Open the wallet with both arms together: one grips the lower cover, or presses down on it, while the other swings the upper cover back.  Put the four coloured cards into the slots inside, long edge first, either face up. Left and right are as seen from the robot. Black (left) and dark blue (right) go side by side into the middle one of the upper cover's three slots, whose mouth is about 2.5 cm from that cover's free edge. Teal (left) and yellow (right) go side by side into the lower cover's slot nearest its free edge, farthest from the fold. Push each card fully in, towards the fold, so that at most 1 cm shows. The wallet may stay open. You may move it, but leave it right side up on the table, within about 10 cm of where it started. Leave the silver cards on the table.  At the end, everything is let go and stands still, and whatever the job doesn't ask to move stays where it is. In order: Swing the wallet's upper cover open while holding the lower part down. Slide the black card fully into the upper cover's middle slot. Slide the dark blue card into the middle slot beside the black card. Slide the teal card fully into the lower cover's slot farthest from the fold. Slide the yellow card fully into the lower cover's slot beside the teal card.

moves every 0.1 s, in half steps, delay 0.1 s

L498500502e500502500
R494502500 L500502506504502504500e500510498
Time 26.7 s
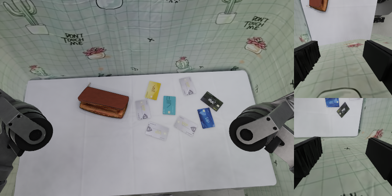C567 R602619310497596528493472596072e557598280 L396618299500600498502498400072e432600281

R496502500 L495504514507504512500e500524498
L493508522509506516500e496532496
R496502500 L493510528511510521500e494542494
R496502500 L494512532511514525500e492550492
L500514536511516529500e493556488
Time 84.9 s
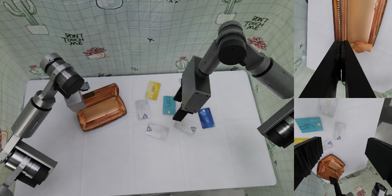C567 R524661307472593475488471405070e597621291 L433679325488598513541517410001e407642268

L494504500492500496500
L496500502494500498514
L500500502498500500509
hold
hold
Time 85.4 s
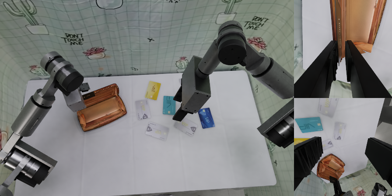C567 R524661307472593475488471405070e597621291 L433680325490599509541513410011e407642268

hold
L508490502
L516482503502500500500
L518478503
L518480503
L520478503502500502500
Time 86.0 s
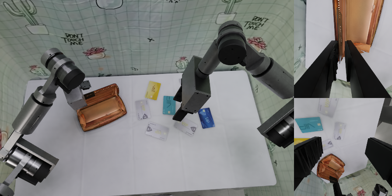C567 R524661307472593475488471405070e597621291 L436676326490599510541514410011e409640270

L516482503
L508494502
hold
L500504500
L500506500
L500506500
L500504500
L498504500500500500495
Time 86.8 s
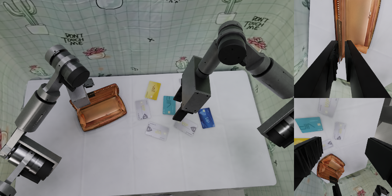C567 R524661307472593475488471405070e597621291 L438674326489599511540514410011e411638271

L498504500500500500495
L498504500500500500496
hold
hold
hold
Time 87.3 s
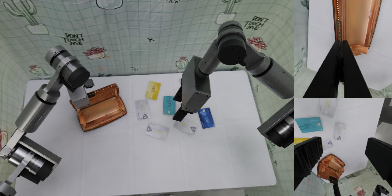C567 R524661307472593475488471405070e597621291 L438675326489599511541514410000e411639270

hold
L500508500498500500508
L498512502
L496512502
L496510500498500498500
L498510500
L498510502498500500500
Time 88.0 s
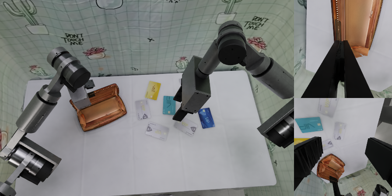C567 R524661307472593475488471405070e597621291 L438678326490599510541513410000e410639270

L496508502
L498506502498500498500
L500504500
L498504500
L498506500
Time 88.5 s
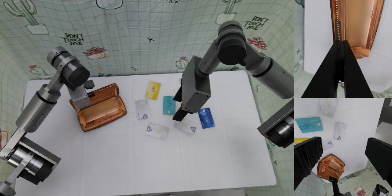C567 R524661307472593475488471405070e597621291 L437679327490599509541512409000e410639270

L500506500
L500506500
L500504500
L500504500
L500506500
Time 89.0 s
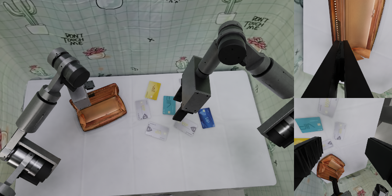C567 R524661307472593475488471405070e597621291 L437681327491599508541511409000e410640270

L498506500
L498504500
L500504498
L500506500
L498506500
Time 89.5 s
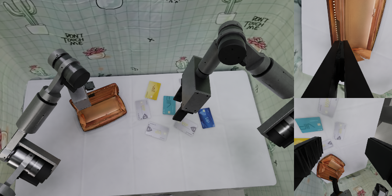C567 R524661307472593475488471405070e597621291 L437682327491599508541511409000e409641269

hold
hold
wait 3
L502508498
L504518498
L502520498
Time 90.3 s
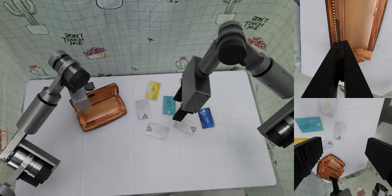C567 R524661307472593475488471405070e597621291 L437684327491599508541511410000e409641269

L498518498498500502500
L502502492
L507484486
L506486490
L511490489502500500500
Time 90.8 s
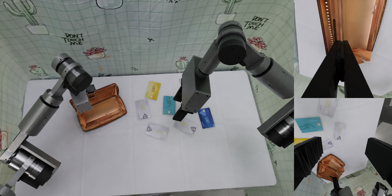C567 R524661307472593475488471405070e597621291 L437685325490599507541511409000e410643268

L515490483504500500500
L515490483506500500500
L513492483
L513494483502500502500
L511494487504500502500
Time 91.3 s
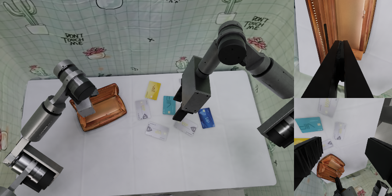C567 R524661307472593475488471405070e597621291 L441682320489599511541514410000e411644266

L508494490
L506494490502500502500
L509494488
L508496490
L506496492502500500500e492498502
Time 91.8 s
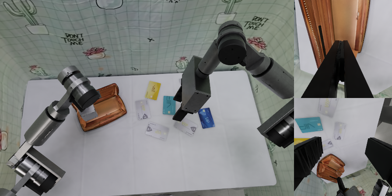C567 R524661307472593475488471405070e597621291 L443681318488598512540516410000e413645265

L506496492e490498502
L504496494502502502500
L504496494
L504498494502500500500
L504498494
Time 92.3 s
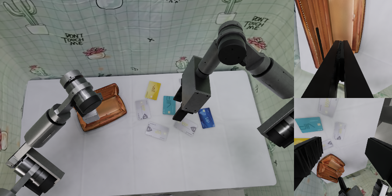C567 R524661307472593475488471405070e597621291 L445680316487598514540518410000e413645265

L502498494
L504498496
L504498496502500500500
L502498496
L502498496e490494505
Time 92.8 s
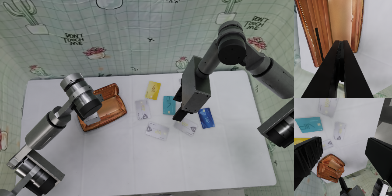C567 R524661307472593475488471405070e597621291 L446679315487598515540519410000e413646264

L502498498e490492507
L500498498
L502498496502500502500
L502498496
L504498496
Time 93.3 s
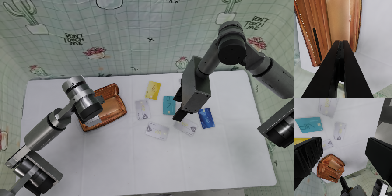C567 R524661307472593475488471405070e597621291 L446679314486598516540520410000e412645265

L504498498
L502498498
L502498498
hold
Le492496504
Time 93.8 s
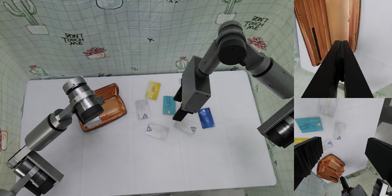C567 R524661307472593475488471405070e597621291 L447679313486598516540520410000e412645265

Le490496503
hold
hold
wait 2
R500504500502502498500e500506498
R506516502502510496500e498518492
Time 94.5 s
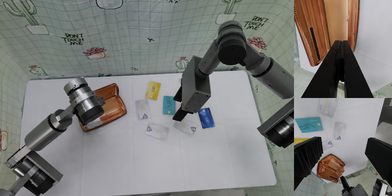C567 R524661308473593476487472405070e597623290 L447679312486598515539520410000e412645265

R514532509502520492500e497534486
R519546511503528488500e491546478
R525554511503536486500e489556471
R533558512503544484500e490564463
R542562510503552482500e490568455
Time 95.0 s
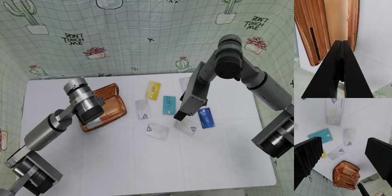C567 R530673311478597487456478413070e596635284 L447679312486598515539520410000e412645265

R550564506503558484500e491572447
R558562501503562484500e493572442
R564560495501564484500e493566440
R569556489499564484500e493558440
R571550484499562486500e495552440
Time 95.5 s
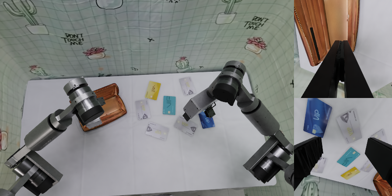C567 R547689312491600499411491455070e594652270 L447679312486598515539520410000e412645265

R567542479501556488500e497544444
R557534477499548488500e498534452
R543524480498536492500e498524466
R525514487500520496500e499514478
R508506494500506498500e500506492
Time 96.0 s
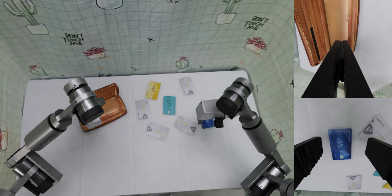C567 R561697308500600501400500493070e593660259 L447679312486598515539520410000e412645265

hold
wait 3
R502508500
R502516498
R504516498
R504514498e522500503
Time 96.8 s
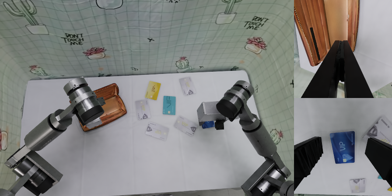C567 R561699307500600501400500494070e594662257 L447679312486598515539520410000e412645265

R502514498e524500505
R504512500
R502510500
R502510500
R502510500
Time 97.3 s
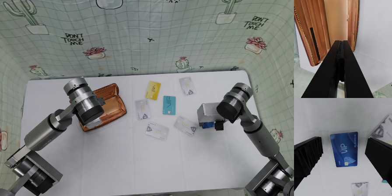C567 R562702307500600501400500494070e597662257 L447679312486598515539520410000e412645265

R502508498
R502508498e516498507
R500506500e518496509
R504506500
R502506500
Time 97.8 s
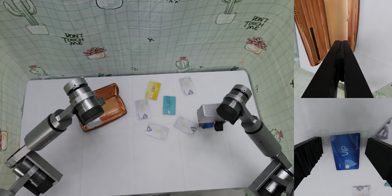C567 R563704307500600501400500494070e600662257 L447679312486598515539520410000e412645265

R500504500
R500504500
R502506500
R502504500
R500504500
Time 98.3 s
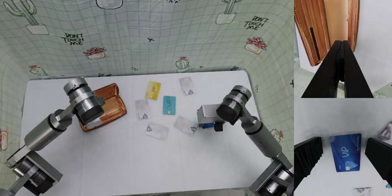C567 R563705307500600501400500494070e601662257 L447679312486598515539520410000e412645265

R500504500
R502504498e512498505
R502506500e512496507
R502506500
hold
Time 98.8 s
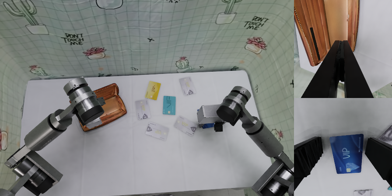C567 R563707307500600501400500494070e602662257 L447679312486598515539520410000e412645265

hold
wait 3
R498508502
R494516502500498500500
R496510500
hold
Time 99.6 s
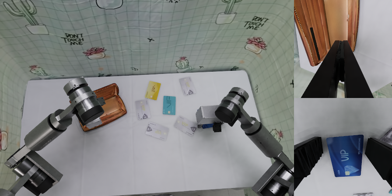C567 R562708308500600501400500493070e603663257 L447679312486598515539520410000e412645265

R500500500500500500495
R500500500500500500495
R502502500500500500491
R502502500500500500495
R500500500500500500491
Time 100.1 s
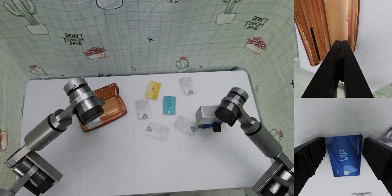C567 R562708308499600501400500493060e603663257 L447679312486598515539520410000e412645265

R500498500500500500495
R500500500500500500491
R500500500500500500495
R500500500500500500491
R500500500500500500495
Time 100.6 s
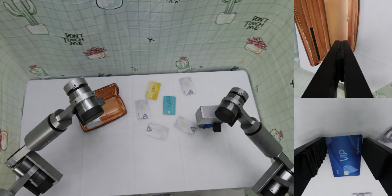C567 R562708308499600501400500493056e602663257 L447679312486598515539520410000e412645265

R500500498500500500495
R500488500500500500495
R500476500500500500505
R500474500
R498472502
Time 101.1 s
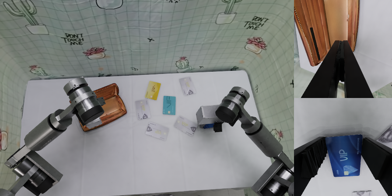C567 R562705307500600501400500492056e602662258 L447679312486598515539520410000e412645265

R498472502
R498472500
R498472500
R498478502
R498490502
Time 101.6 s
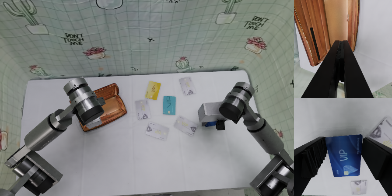C567 R563699307500600501400500493056e601660260 L447679312486598515539520410000e412645265

hold
hold
hold
L504500500502500500500e502500498
L512496501506502504500e508498500
L526492499510506508500e516492503
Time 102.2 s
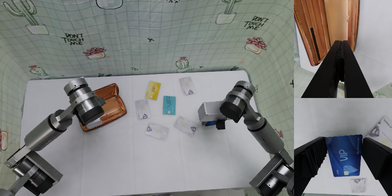C567 R562698307500600501400500493056e600660261 L447679312484597517539522411000e413644265

L540488500515510511500e524488503
L552486499519512513500e530486503
L562482497523514515500e538482504
L570478493527518517500e544480502
L577478490531520518500e546478500
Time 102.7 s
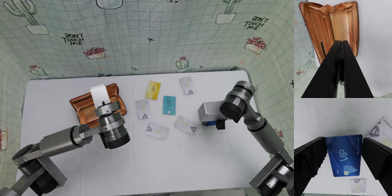C567 R562698307500600501400500493056e600660261 L462674312475589538524544413000e421640266

L581476486535522518500e548476498
L583474482535524516500e550476496
L585476478537526514500e552476493
L585476472539526512500e553476491
L582478468537526512500e551476489
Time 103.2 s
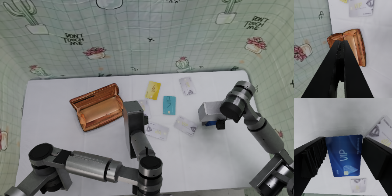C567 R562698307500600501400500493056e600660261 L485668307476566571498573432000e435634265

L576482468538528510500e549478486
L572484468536528508500e543482484
L562486467532524508500e541484484
L554488467528522507500e537484484
L546492470524520505500e529488485
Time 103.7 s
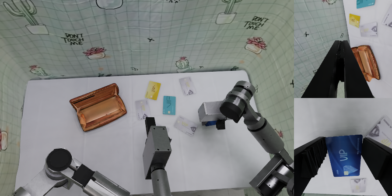C567 R562698307500600501400500493056e600660261 L503664298492538592479590461000e446629261

L537496478520518503500e523490489
L525498483514514505500e516494491
L512498491508506502500e510496495
L504500496e504498496
hold
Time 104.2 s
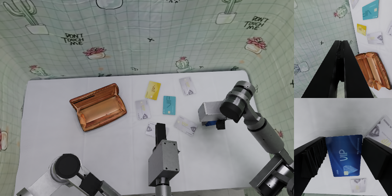C567 R562698307500600501400500493056e600660261 L509663294501528596474593473000e450628259

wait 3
R494498502498494500500e500496506
R478492505498482504500e497488516
R455484510498466510500e495480528
R437476513497452512500e492470540
R425468512499442514500e490458550
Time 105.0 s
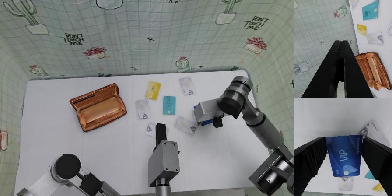C567 R555696308495600498404495474056e599656265 L509663294501528596474593473000e450628259

R420460508497436516500e489450554
R420454504497432518500e487442557
R422448500497432520500e487438555
R428446496497436520500e487434551
R434444495499442520500e490432548
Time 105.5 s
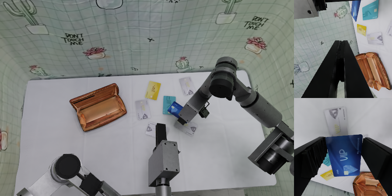C567 R531683309480597486446478419056e596641280 L509663294501528596474593473000e450628259

R444444493499448518500e492434542
R454446494499456518500e492440534
R464454494499466516500e495450526
R476466495500476510500e497462518
R486478497500486506500e498476510
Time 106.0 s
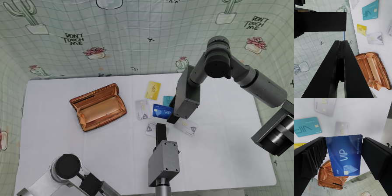C567 R520671306473593476483471406056e594627288 L509663294501528596474593473000e450628259

R496492502e500492504
hold
hold
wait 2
L502500508502502500520
L501500516502502500520
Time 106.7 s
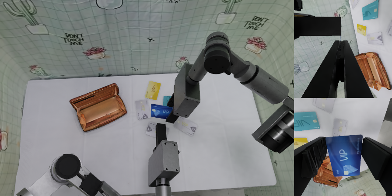C567 R519669306472593475488471405056e594625289 L510663294502528596474593474016e450627259

L501500516
L499500516502500498500
L499500516
L499500514
L499500512
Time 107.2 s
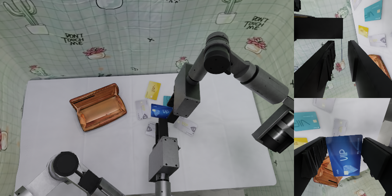C567 R519669306472593475488471405056e594625289 L510663298503527596474593475021e449627260

L500500510502500500500
L500500508
L502500508502500500495
L500500508502500500495
L500502508
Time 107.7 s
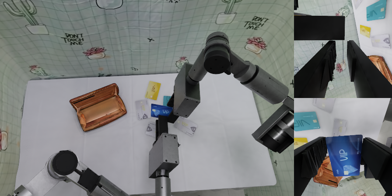C567 R519669306472593475488471405056e594625289 L510663300503525597474594476017e448627261

L500502506
L500500506
L500500506
L500500504
L500502504
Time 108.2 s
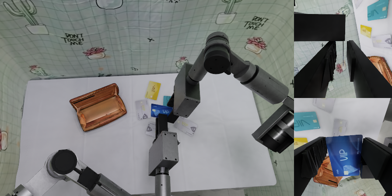C567 R519669306472593475488471405056e594625289 L510664302503525597474594476017e448626261

L500502506
L500500506
L500500504
L500502504
L500502504
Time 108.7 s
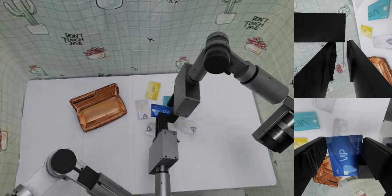C567 R519669306472593475488471405056e594625289 L510664303503525597474594476017e447626262

L500500504
L500500506
hold
L500500500500500500495
L500500500500500500495
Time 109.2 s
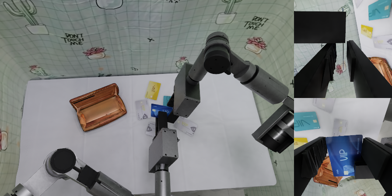C567 R519669306472593475488471405056e594625289 L510664304503525597474594476014e447626262

L500500500500500500495
L500500500500500500495
L500500500500500500495
L500500500500500500495
hold
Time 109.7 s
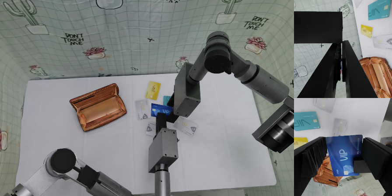C567 R519668307472593475488471405056e594625289 L510665304503525597474594477001e447626262

hold
hold
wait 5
R500500498500500500514
R500500500500500500514
hold
